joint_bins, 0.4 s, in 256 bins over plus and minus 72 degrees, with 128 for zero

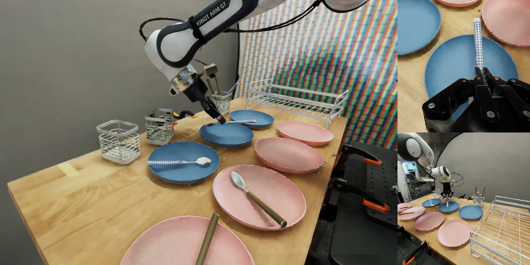R joints 10 63 10 -59 -24 80 -20, 585 84 75, -53 -44 -73, -66 75 3, 6. Camera 230 630 319, 59 -69 -42, -75 -66 3

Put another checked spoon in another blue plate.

128 131 127 127 128 132 128 0
